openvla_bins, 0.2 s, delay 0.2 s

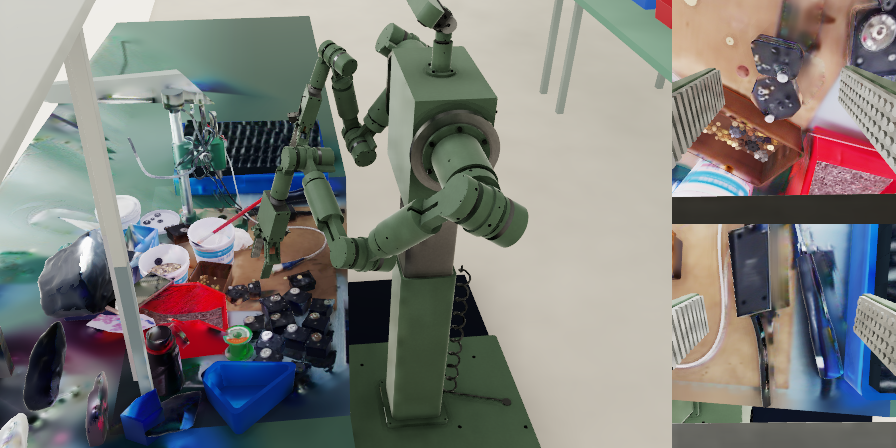R -128 -210 2228, -31 80 52, -9 -57 82, 85. L -199 109 1936, -26 77 58, 38 64 -67, 71. Base. Head 0 55. Camera 1288, 0 -83 -56

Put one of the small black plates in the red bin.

128 128 128 128 128 128 255 128 128 128 128 128 128 219 128 128 128 128 128
